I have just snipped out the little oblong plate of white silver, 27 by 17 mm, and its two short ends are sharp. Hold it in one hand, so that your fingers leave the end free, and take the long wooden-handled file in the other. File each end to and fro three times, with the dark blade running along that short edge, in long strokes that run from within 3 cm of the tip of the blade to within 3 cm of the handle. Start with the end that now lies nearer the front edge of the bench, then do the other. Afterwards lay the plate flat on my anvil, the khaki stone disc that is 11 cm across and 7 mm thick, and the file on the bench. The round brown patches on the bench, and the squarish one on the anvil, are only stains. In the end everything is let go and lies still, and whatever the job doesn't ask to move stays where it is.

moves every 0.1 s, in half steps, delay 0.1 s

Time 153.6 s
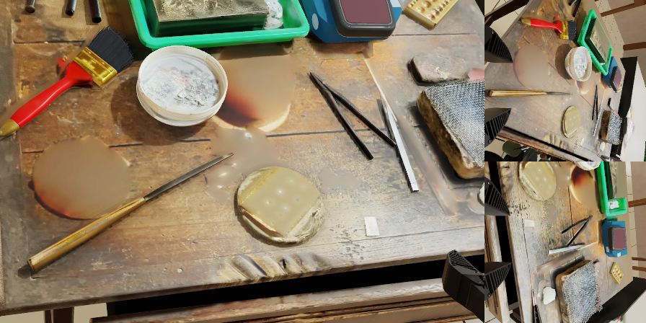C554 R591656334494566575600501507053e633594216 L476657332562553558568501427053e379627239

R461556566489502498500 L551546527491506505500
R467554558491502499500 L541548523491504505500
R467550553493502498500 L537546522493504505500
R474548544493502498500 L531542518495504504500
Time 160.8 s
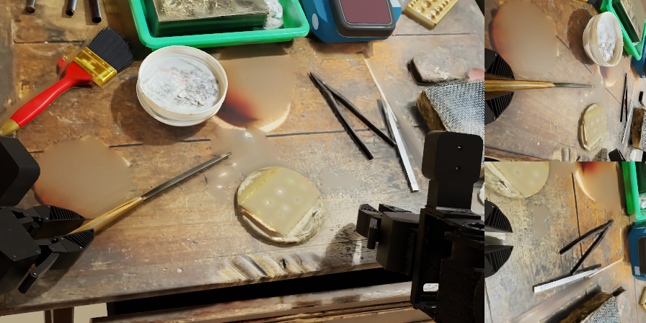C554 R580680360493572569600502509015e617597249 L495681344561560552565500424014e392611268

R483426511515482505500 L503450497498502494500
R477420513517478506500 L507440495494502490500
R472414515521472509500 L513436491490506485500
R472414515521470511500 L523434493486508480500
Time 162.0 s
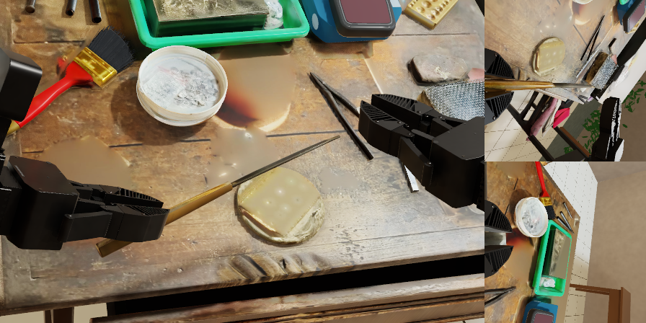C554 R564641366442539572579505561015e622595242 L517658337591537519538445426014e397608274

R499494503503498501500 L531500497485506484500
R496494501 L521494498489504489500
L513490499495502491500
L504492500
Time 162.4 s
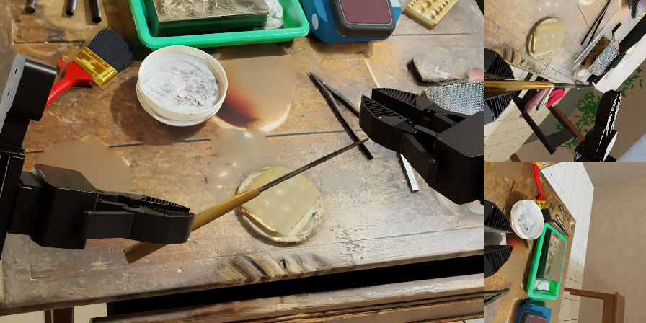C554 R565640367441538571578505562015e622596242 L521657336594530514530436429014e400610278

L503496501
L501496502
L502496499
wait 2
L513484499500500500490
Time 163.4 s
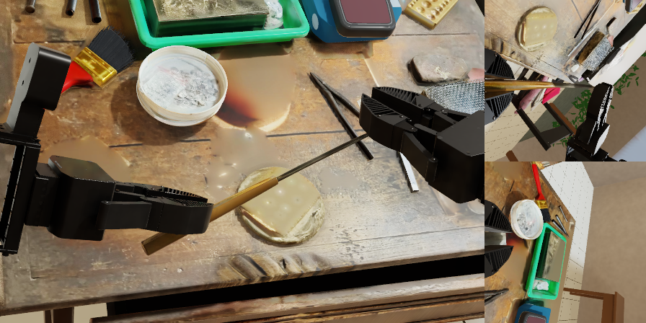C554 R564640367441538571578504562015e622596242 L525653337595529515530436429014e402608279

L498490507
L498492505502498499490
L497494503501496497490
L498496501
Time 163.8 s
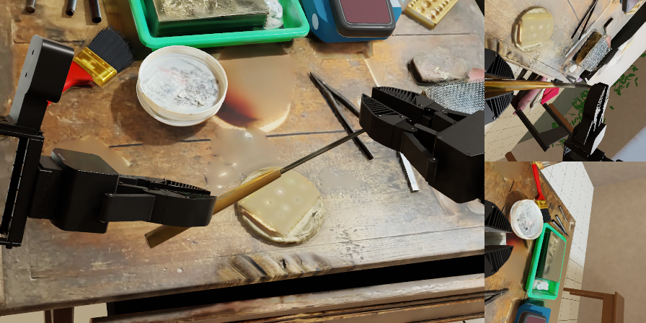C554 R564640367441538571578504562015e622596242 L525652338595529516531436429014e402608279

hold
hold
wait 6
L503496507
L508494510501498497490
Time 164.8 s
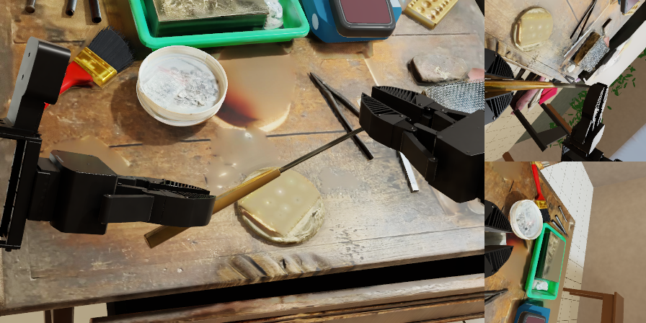C554 R564640367441538571578504562015e622596242 L525652338595528517531436430014e402608279

L523494515
L535496519
L548492524
L552492529502500499490
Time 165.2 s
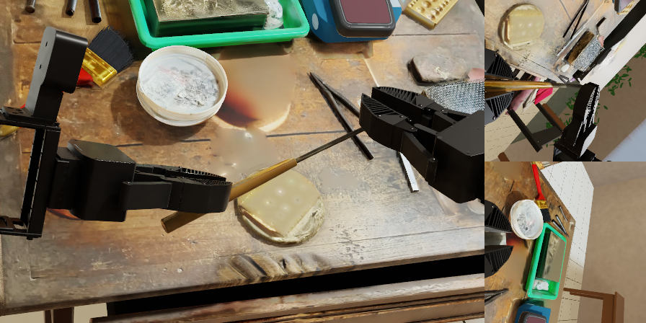C554 R564640367441538571578504562015e622596242 L531650343595527518531436430014e407608283

L554492529
L551494527502498499490
L548492524
L542494520499498498490
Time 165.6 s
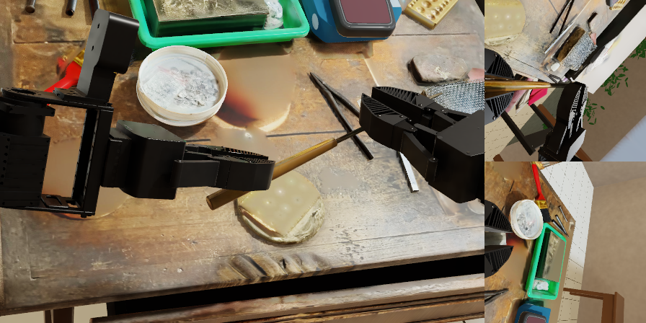C554 R564640367441538571578504562015e622596242 L542647348595525519531437429014e416607289

L531496514
L520500507502500499490
L510502503
L504502500
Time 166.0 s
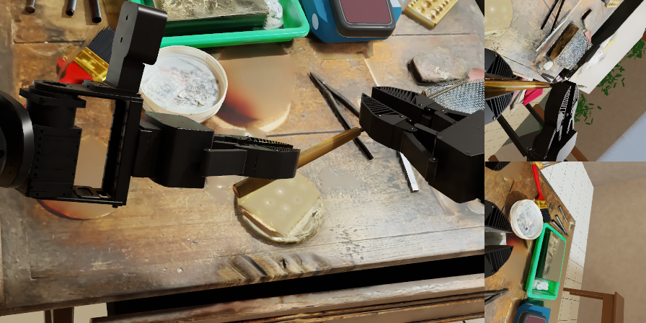C554 R564640367441538571578504562015e622596242 L546647351595524520531436429014e420607291

L504502499
L503502497
L503502497
L503502497
L503502497
L503502497
L503502497
L503502497
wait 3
L500500500499498498490
L500500500500496496490
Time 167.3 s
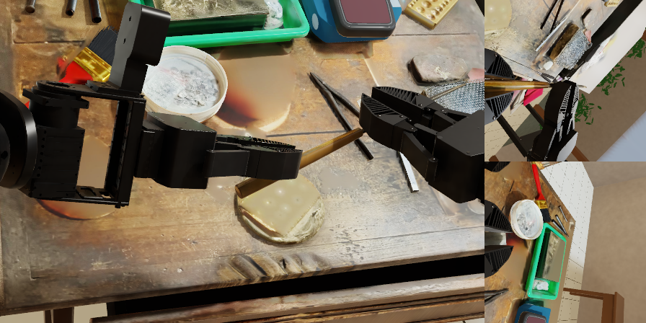C554 R564640367441538571578504562015e622596242 L546647351595524520531437429014e420607291

L497502499500496496490
L496502500501496497490
hold
hold
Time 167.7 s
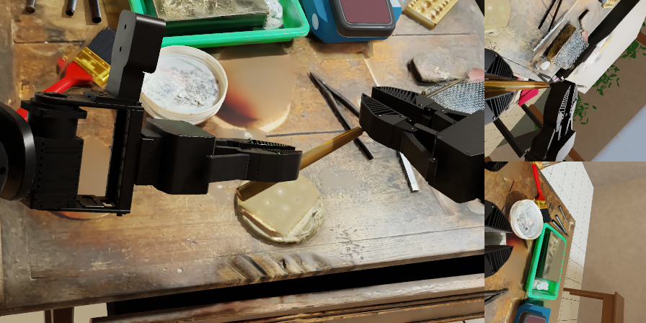C554 R564640367441538571578504562015e622596242 L546647350595522523531436429014e419608291

hold
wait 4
L496500500
L493502498
L486504492501498497490
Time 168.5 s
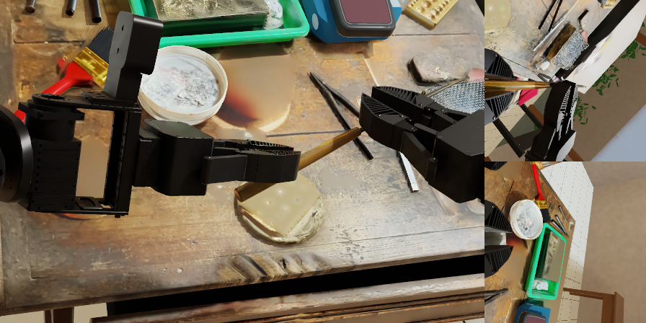C554 R564640367441538571578504562015e622596242 L545647350595521523531437429014e418609290

L480506488
L472510483
L467510481
L463512478
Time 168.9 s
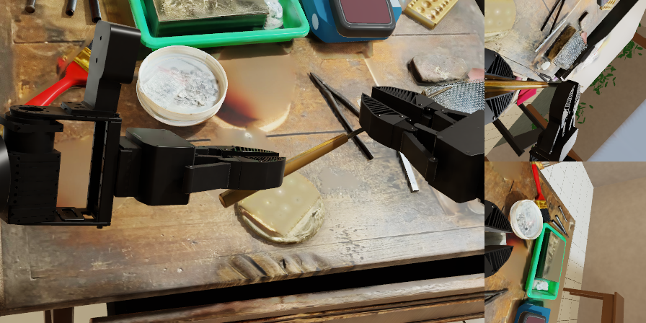C554 R564640367441538571578504562015e622596242 L540648347595520524531437429014e413610287

L463512476
L460512475499500498490
L459512473
L463512476
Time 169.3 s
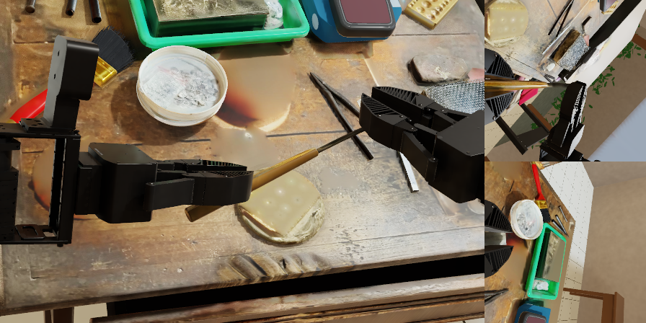C554 R564640367441538571578504562015e622596242 L532649343595519525531437429014e405612282

L465512477
L472508478
L476508482500500500490
L484506487
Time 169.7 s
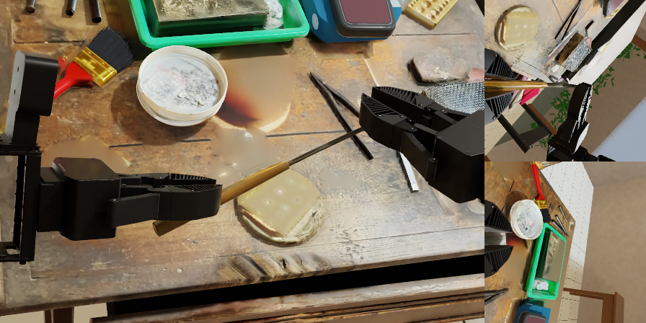C554 R564640367441538571578504562015e622596242 L526650339595519525531437429014e400613278

L490506491
L496504495
L499504496
L500504496
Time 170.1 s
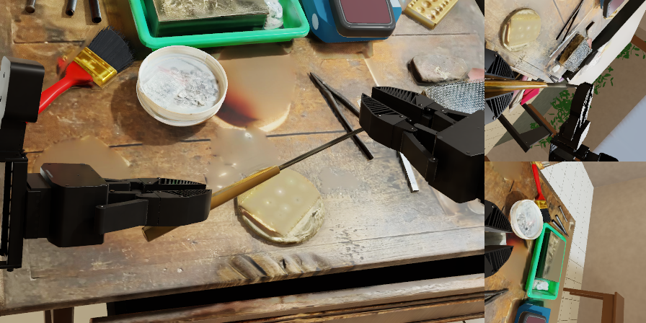C554 R564640367441538571578504562015e622596242 L524651338595519525531436429014e398614276

L500504496
L501504497
L499504498
L499504498
L499504498
L501504497
L501504497
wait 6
L500500500501498497490
hold
L497504499499498498490
L496502501501496497490
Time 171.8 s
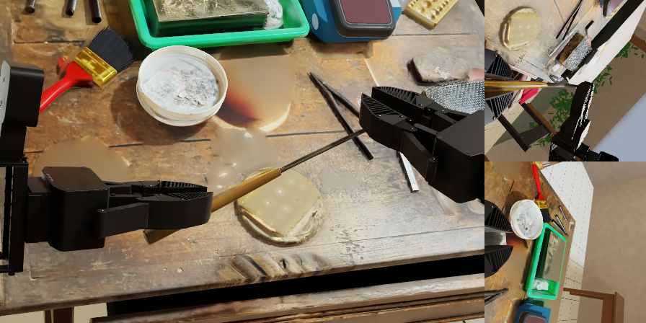C554 R564640367441538571578504562015e622596242 L525651338595517526531437429014e398614276

hold
L496502501499496498490
L497500503
L497500503
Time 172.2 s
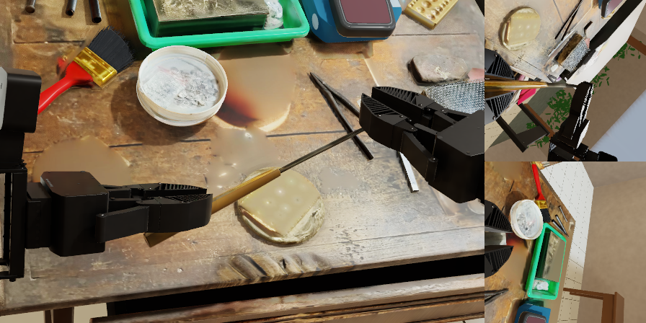C554 R564640367441538571578504562015e622596242 L525651338595516527531437429014e398615276

L495500504
L495500504
L497500503
L497500503
L497500503
L497500503
L497500503
L497498503
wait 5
L503496503
L508496505
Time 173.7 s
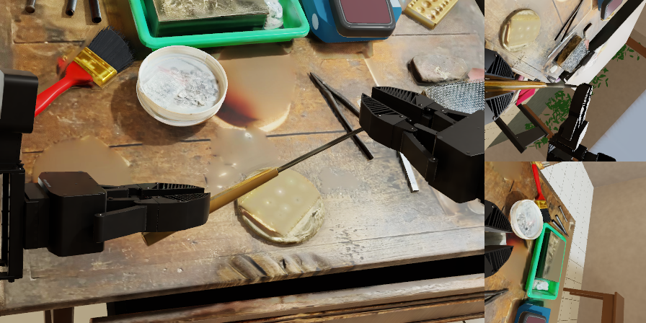C554 R564640367441538571578504562015e622596242 L524651338595516528532436430014e398615276

L514496509
L519496510
L521496511502500499490
L523498510
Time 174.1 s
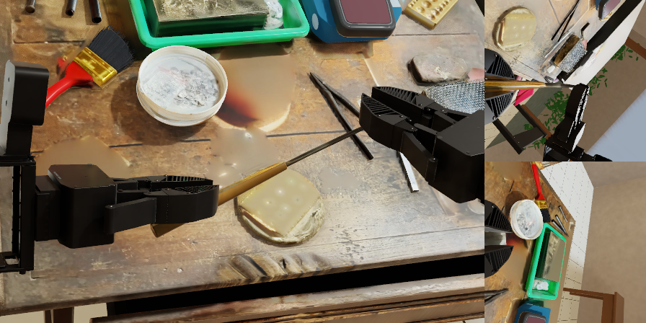C554 R564640367441538571578504562015e622596242 L527650341595516528532437429014e400614278

L526498511
L528498511
L530496512
L531496514499500498490
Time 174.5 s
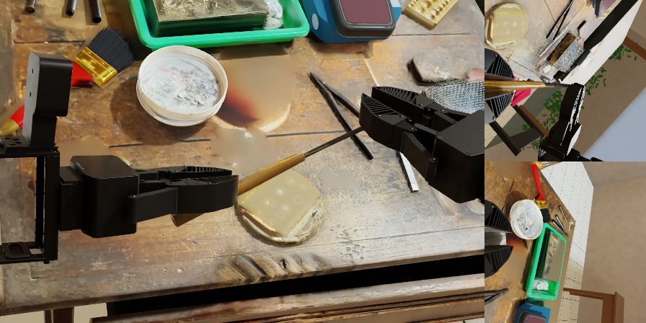C554 R564640367441538571578504562015e622596242 L532649344595515529532437429014e405614282

L531496514
L530496512
L530496512
L528496513
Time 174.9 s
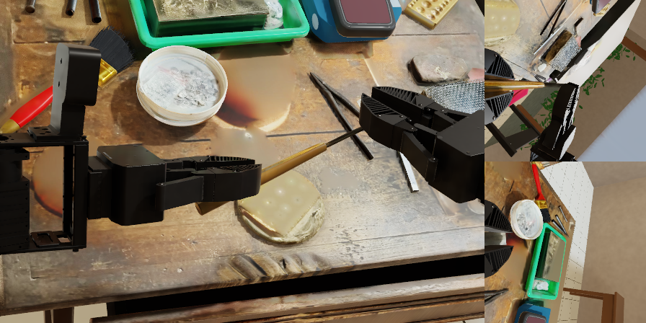C554 R564640367441538571578504562015e622596242 L538648347595515529531436430014e409614286

L526498511
L526498511502500499490
L523498508
L520498507
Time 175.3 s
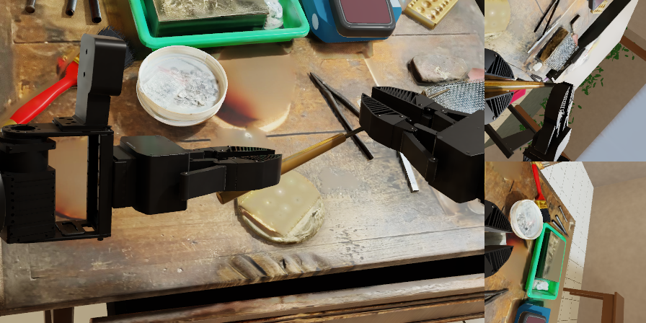C554 R564640367441538571578504562015e622596242 L542647349595514529531437429014e414613288

L517498506
L517498504499500498490
L511500502
L509502501
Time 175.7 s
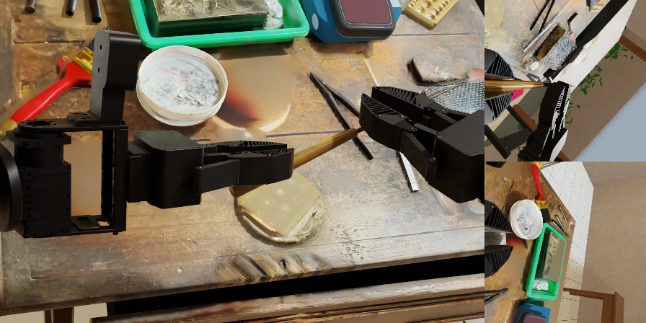C554 R564640367441538571578504562015e622596242 L545646351595513530531436430014e416614290

L504502499502500499490
L500502496
L497504493
L493506492500498500490
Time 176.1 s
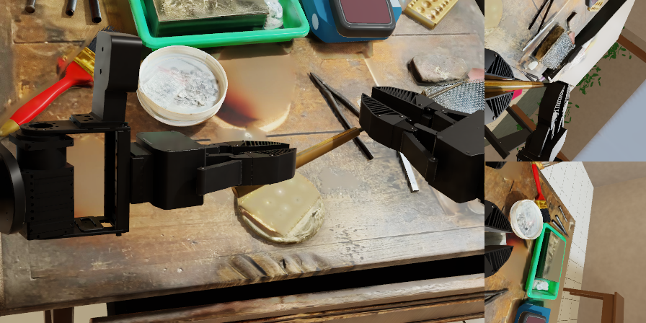C554 R564640367441538571578504562015e622596242 L545646351595513530531436429014e416614289

L487506490
L484508487501500497490
L482508486
L479510485
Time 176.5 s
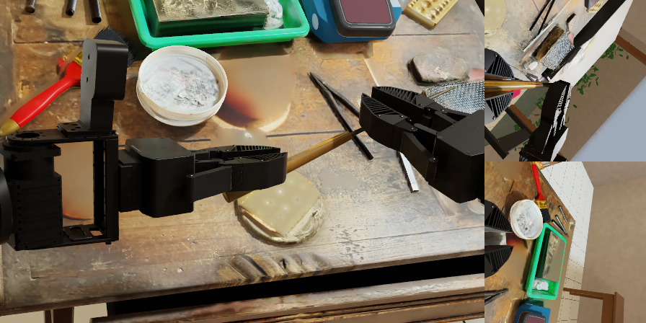C554 R564640367441538571578504562015e622596242 L541647349594511531531437429014e412615288

L478510483
L476510482
L476510482
L475510480
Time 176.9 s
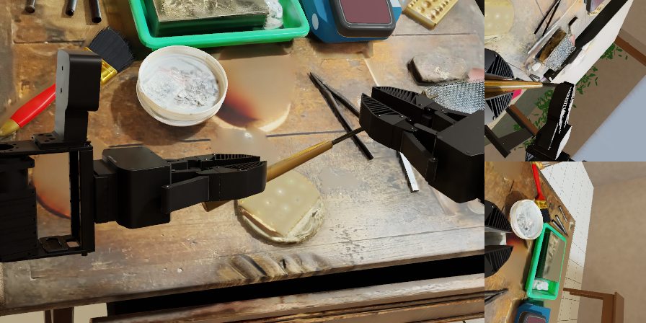C554 R564640367441538571578504562015e622596242 L536648346594511532531437429014e408616284

L474510478
L474510478
L477510479500500500490
L478508481
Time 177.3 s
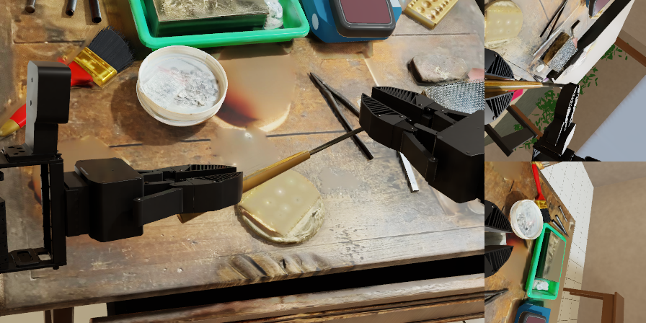C554 R564640367441538571578504562015e622596242 L531649343594511532531437429014e403617281

L478508481
L478510483
L483508483
L485506484499500498490
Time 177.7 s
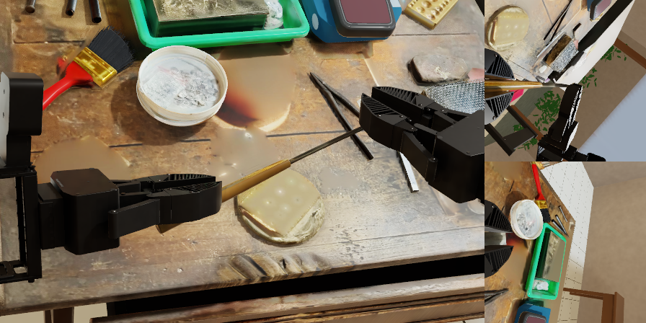C554 R564640367441538571578504562015e622596242 L526650341594511533532437429014e399618277

L488506485
L491506487
L495506491
L497504493
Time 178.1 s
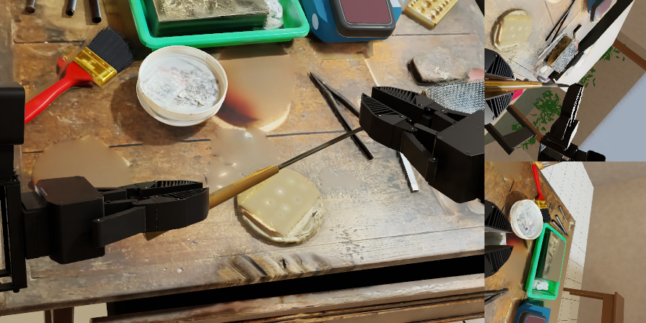C554 R564640367441538571578504562015e622596242 L524651339594510533531436430014e397618275

L500504496502500499490
L503502497
L508502499
L513500501
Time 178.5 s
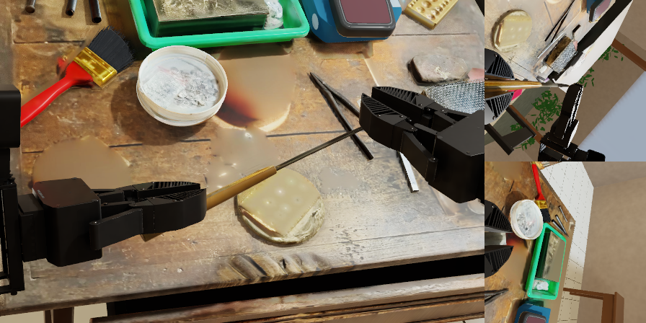C554 R564640367441538571578504562015e622596242 L524651339594509534532437429014e397618275

L517500504
L519500505
L523498508
L525498510
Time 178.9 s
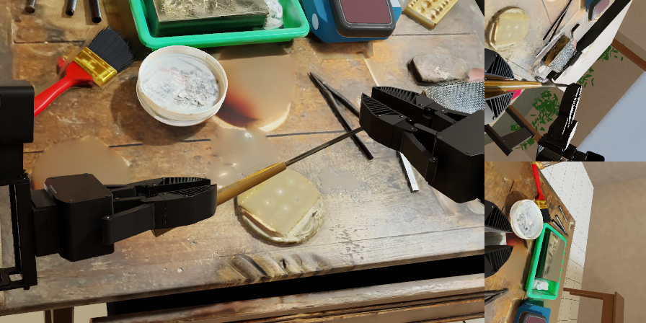C554 R564640367441538571578504562015e622596242 L527650341594509534532437429014e400618278

L528498511499500498490
L528498511
L528496513
L531496514
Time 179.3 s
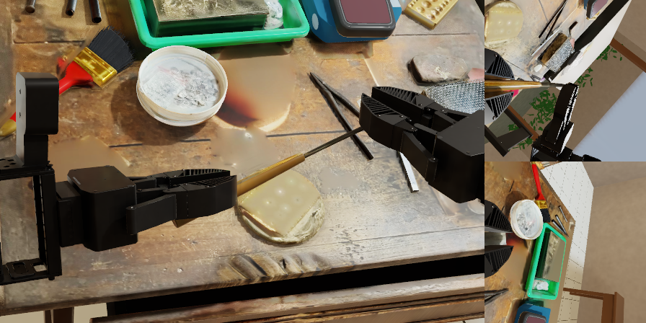C554 R564640367441538571578504562015e622596242 L532649344594509534531436430014e404618281

L531496514
L530496512
L530496512502500499490
L530496512
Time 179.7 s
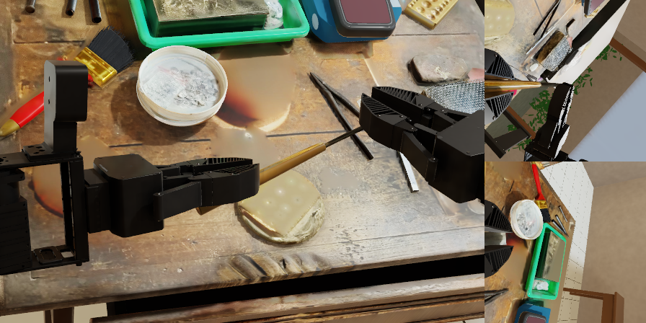C554 R564640367441538571578504562015e622596242 L537648347594508534531436430014e408618285

L528496511
L526496511
L523496508
L520498507502500499490
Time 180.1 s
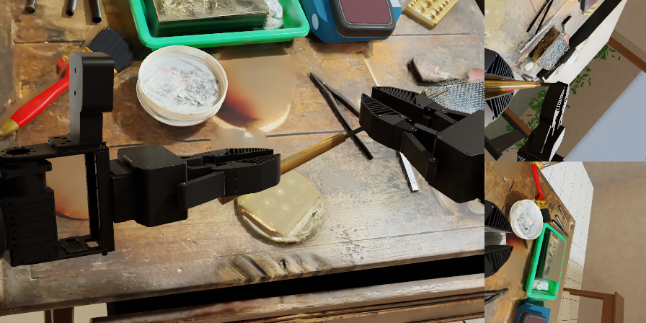C554 R564640367441538571578504562015e622596242 L542647350594508535531436429014e413618288

L517500506
L515500505
L511500502499500498490
L508500499
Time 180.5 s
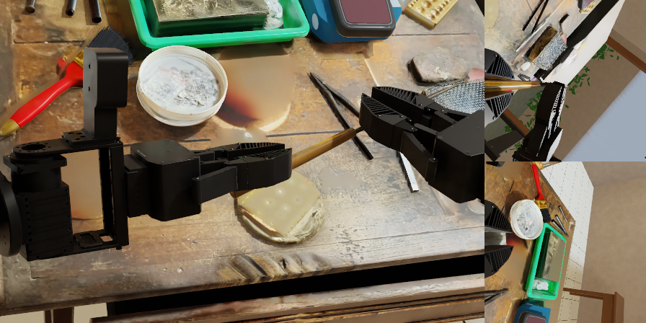C554 R564640367441538571578504562015e622596242 L544647351593507535531437429014e415618289

L506500498
L506500498
L506500498
hold
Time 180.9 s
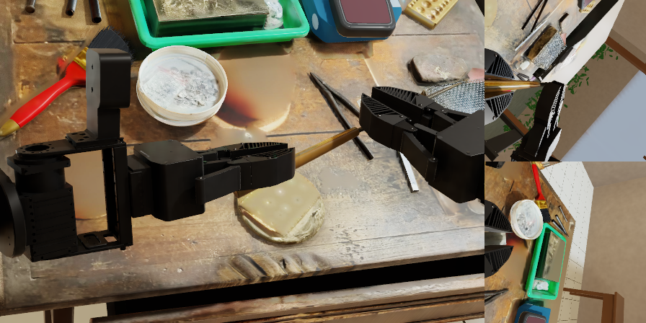C554 R564640367441538571578504562015e622596242 L545646351593507535531436429014e415618289

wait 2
L499502498500498500490
L499502496
L495502491501500497490
L489504494
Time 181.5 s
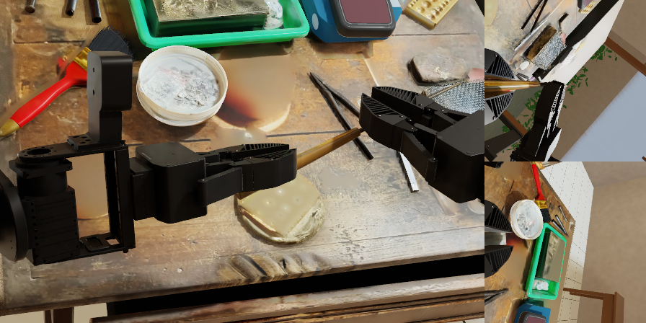C554 R564640367441538571578504562015e622596242 L545646350593506536531436429014e415619289

L484508491
L481506490
L478506487
L477508485502498499490
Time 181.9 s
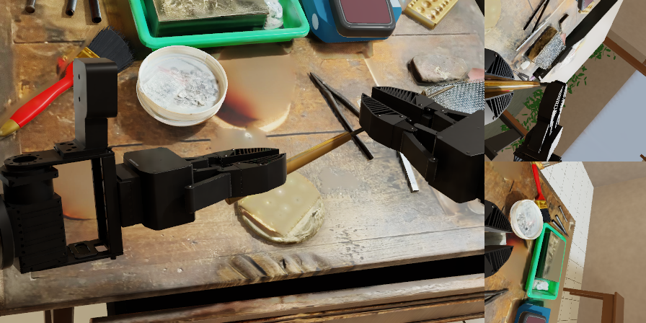C554 R564640367441538571578504562015e622596242 L541647349593505536531436429014e412619287

L475508486
L473510485
L472508483
L471510481
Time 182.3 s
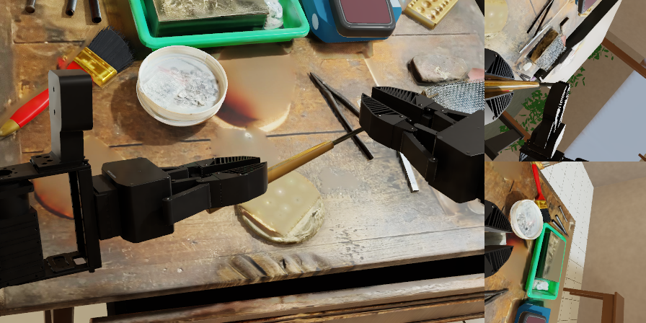C554 R564640367441538571578504562015e622596242 L536648346593504537531437429014e408620284

L471510481
L471510481
L472508483
L474508482
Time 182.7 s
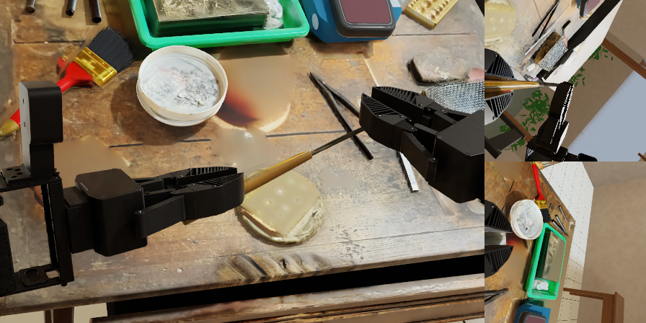C554 R564640367441538571578504562015e622596242 L531649343593504537531437429014e403621280

L476508483
L476508483499500498490
L479508485
L480508486
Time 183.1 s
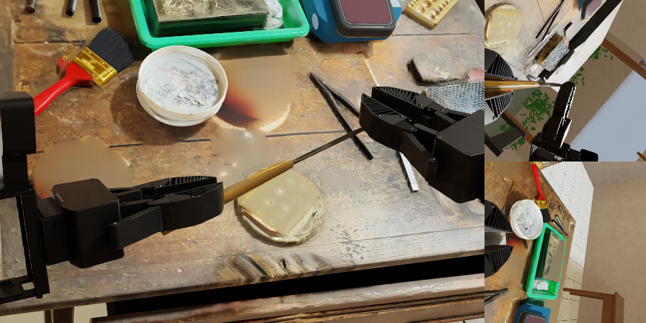C554 R564640367441538571578504562015e622596242 L526650340593504538531436429014e399621277

L485504489
L487506490
L491504493502500499490
L493504494
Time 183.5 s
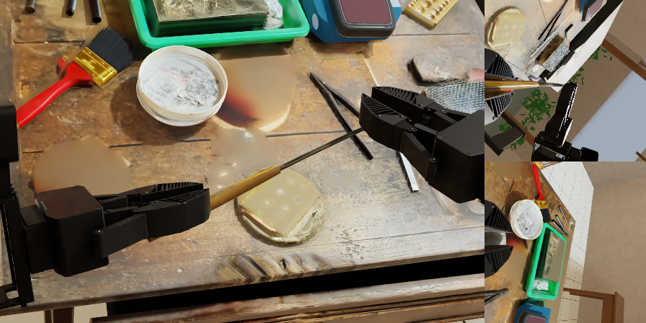C554 R564640367441538571578504562015e622596242 L524651339593503538531437429014e397622275

L497502497
L500500500499498498490
L505500502
L510500505
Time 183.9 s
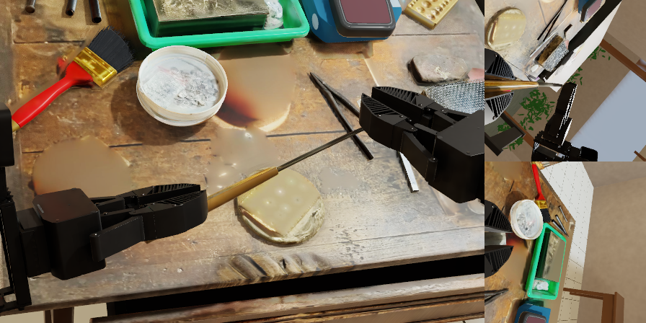C554 R564640367441538571578504562015e622596242 L524651339592502539531436429014e397622275

L514498508
L516496509
L519496510
L521496511
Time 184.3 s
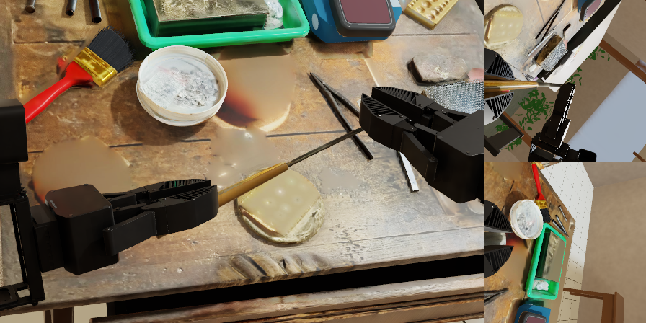C554 R564640367441538571578504562015e622596242 L527650341592502539531436429014e400622278

L522496513
L525496514
L527496515502498499490
L527494515
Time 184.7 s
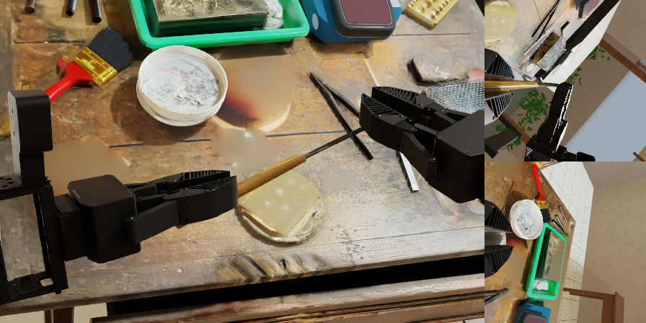C554 R564640367441538571578504562015e622596242 L532649344592502539531437429014e404622281

L527494513
L527494515
L527494515
L525494516
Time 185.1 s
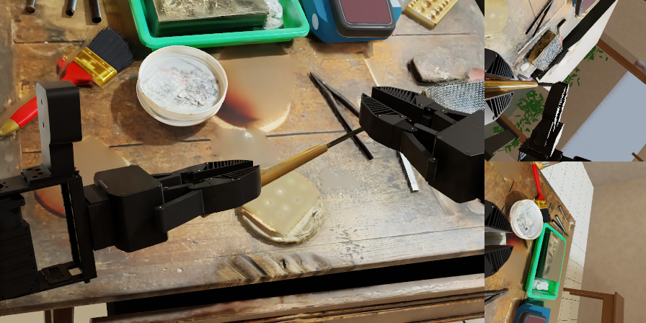C554 R564640367441538571578504562015e622596242 L538648347592502539531437429014e409622285

L523494515
L522496513499500498490
L519496510
L519496510
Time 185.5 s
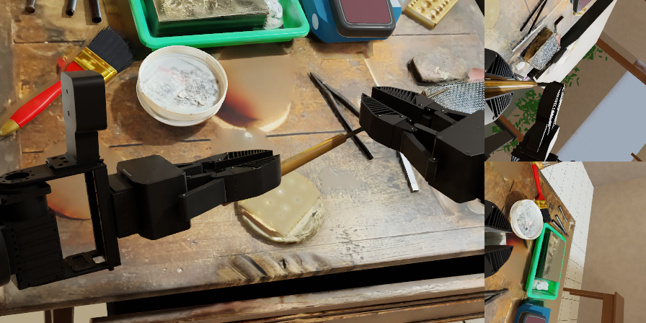C554 R564640367441538571578504562015e622596242 L542647349592501540531436430014e413622288

L516496507502498499490
L513498506
L508498503
L505498502
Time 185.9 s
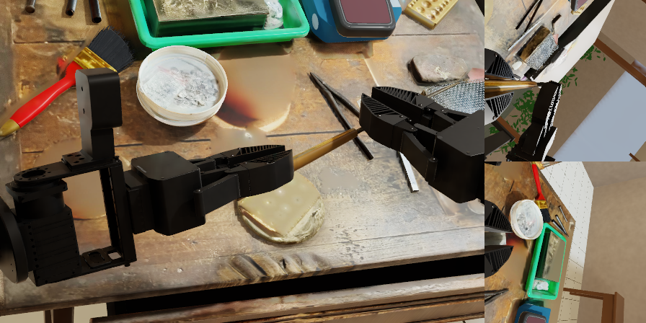C554 R564640367441538571578504562015e622596242 L545646351591501540531437429014e415623289

L500500500501500497490
L497502499
L494502496
L489502494
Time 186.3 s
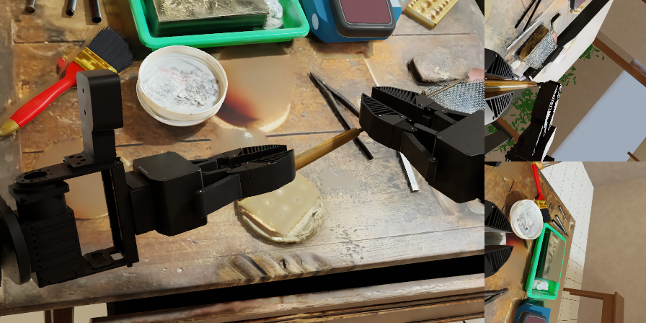C554 R564640367441538571578504562015e622596242 L545647350591499540531436429014e415623289

L484504491500498500490
L481506490
L479506489
L476508488502498499490
